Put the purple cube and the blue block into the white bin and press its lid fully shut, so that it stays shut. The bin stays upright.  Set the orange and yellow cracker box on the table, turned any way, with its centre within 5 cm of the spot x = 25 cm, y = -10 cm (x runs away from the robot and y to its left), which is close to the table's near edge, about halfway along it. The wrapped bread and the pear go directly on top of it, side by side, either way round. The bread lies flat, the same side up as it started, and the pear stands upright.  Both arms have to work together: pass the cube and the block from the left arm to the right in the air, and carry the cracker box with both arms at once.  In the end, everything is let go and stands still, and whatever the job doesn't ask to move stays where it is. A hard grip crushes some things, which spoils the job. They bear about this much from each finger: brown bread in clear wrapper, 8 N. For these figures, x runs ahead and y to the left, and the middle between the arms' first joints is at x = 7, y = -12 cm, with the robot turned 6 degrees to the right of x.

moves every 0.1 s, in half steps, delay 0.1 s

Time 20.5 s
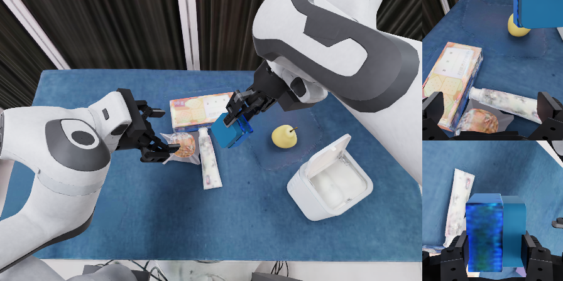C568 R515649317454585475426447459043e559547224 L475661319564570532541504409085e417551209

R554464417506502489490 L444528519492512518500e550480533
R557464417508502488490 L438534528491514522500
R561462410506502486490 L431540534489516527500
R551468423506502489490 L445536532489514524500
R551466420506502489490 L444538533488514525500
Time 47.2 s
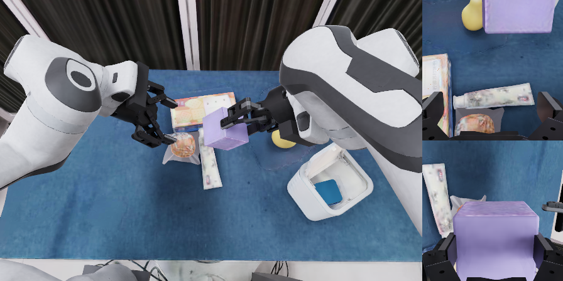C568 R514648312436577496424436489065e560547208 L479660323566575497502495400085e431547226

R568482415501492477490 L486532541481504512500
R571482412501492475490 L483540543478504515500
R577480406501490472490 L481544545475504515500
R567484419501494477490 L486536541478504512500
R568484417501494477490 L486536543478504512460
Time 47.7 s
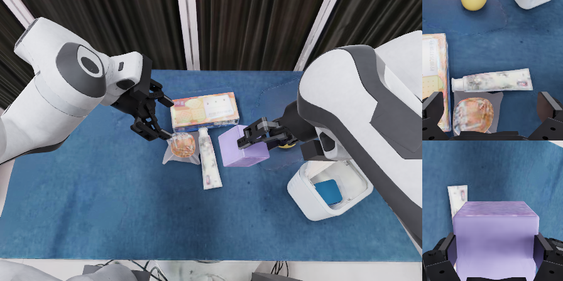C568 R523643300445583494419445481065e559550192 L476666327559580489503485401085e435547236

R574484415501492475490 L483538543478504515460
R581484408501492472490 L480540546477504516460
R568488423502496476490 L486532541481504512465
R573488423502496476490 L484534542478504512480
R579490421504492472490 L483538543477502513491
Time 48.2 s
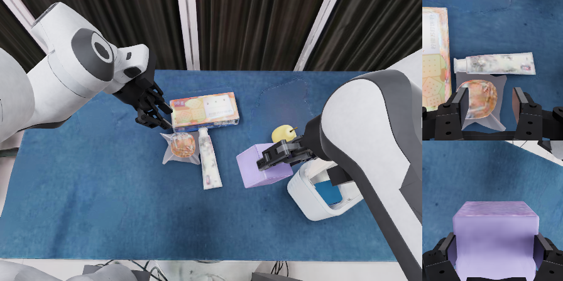C568 R531639290453588493416453474065e558556178 L473671332553583482504476403036e439548246

R588490415504490469490 L480540546475502515500
R575494430504494475490 L486534541481502512500
R587506446505490473490 L486538543480504513500
R601520458507488469490 L483540543478504515500
R614530467507484466490 L480542546474504516500
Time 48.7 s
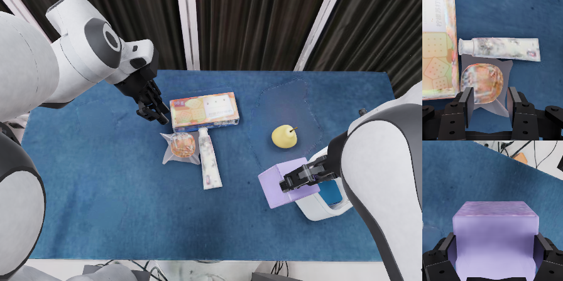C568 R543635280467594494412467465065e556563166 L469678337545585472507465406032e443553259

R612542486505484468490 L480544549474504516500
R610550504505486470490 L480548552475504518500
R605556519505486470490 L480548552475504518500
R586550519502490476490 L486538543480504513500
R581552525499490476490 L487536542480502513500
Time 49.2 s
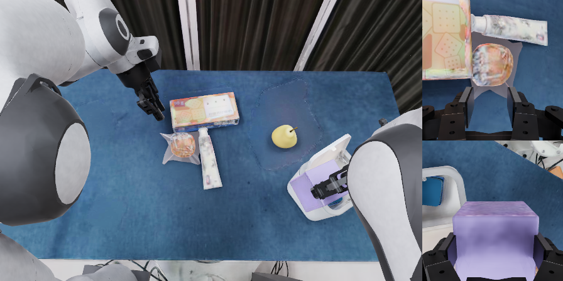C568 R558640281481598497412482456065e553564165 L465684342536585462510456411032e447558270

R580554530498490477490 L487532539481502512500
R580554533498490477490 L487528536481502512500
R575550528498490480490 L490526534484504509500
R564542519495492483490 L493520528486504508500
R556536513496494484490e488474546 L496518525488504505500
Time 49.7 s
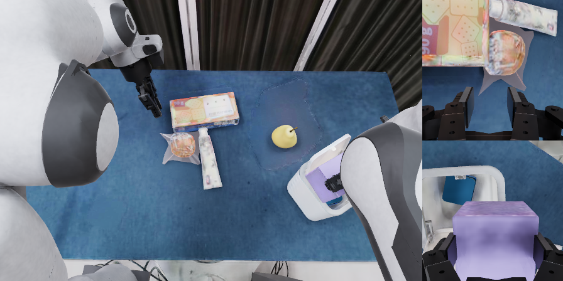C568 R568648288491600500414492450065e553560172 L462690347530584454514449415032e450565279

R551530510496496484490e489480538 L496514523488502505500
R549526509498496486490 L498510521490502504500
R545526507496496484490 L499508520491502503500
R542526504496496484490 L501508518493502504500
R539526504495496486490 L499508517493504504500
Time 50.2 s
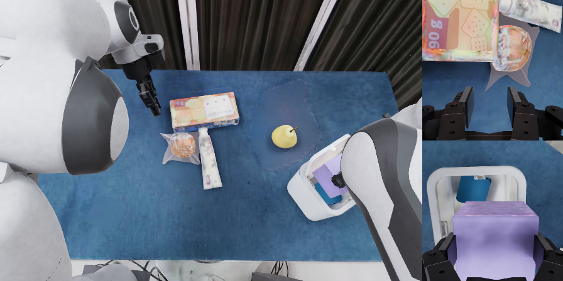C568 R572650290494600501415495448065e552557176 L461692349528583451516446417032e451569282

R539526504495496486490 L501508516491504503500
R538524503495496486490 L501508516491504503500
R535522500496496487490 L502506514493502501500
R531518498495498488490 L502506514496502501500
R528516495495498488490 L502504511
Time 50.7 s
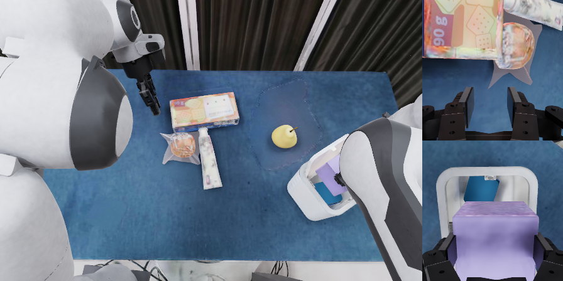C568 R574652292496600501415497447065e552556178 L460693350526582450516445418032e451570284

R526514495495498488490 L504502510
R526514495496498490490 L504500510
R526514495496498490490 L505502509
R521512497496500493490 L504502507
R514510498497500494490 L501504504
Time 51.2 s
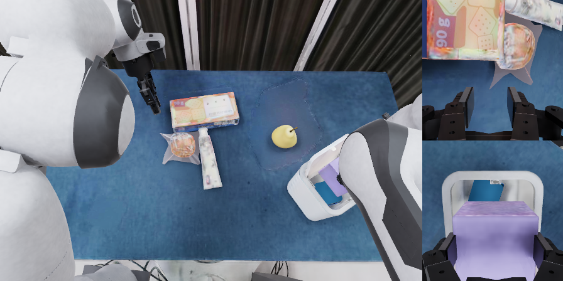C568 R577653292499600500416499446065e552556179 L460693351526582449516444419032e451571285

R507506499
hold
hold
L501496499
L501496499
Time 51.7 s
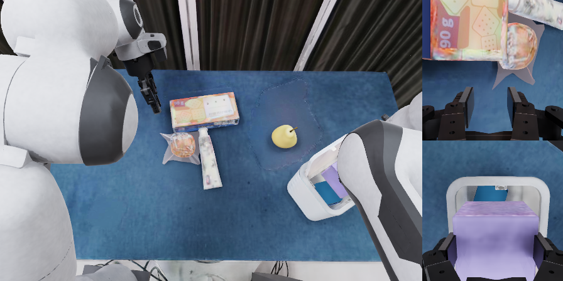C568 R578654292501600499416500446065e552555181 L460693351525582448516444419032e452572286

L501496499
L503496497
L503496497
L503496497
L503496497
L503496497
L501496499
L500496497
L500496497
L500496497
L500498497
hold
L499500496
L499502496
L499502496
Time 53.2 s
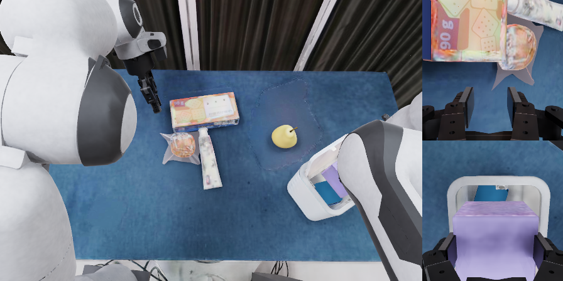C568 R578653292501600499416500446065e551555180 L460693351526582448516444419032e452572286

hold
R497502497
R497502497
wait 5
R505522490
R512542483
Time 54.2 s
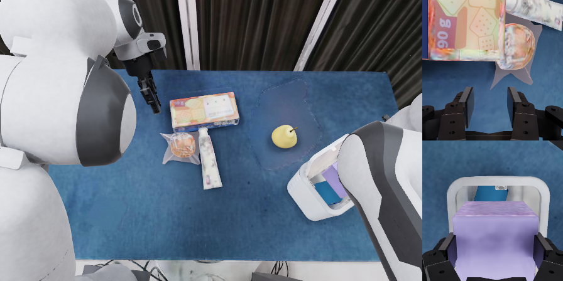C568 R578654291501600499416500446065e551555180 L460693351526582448516443419032e451572286

R512562483
R512572489
R509576497
R505576506
R505576512
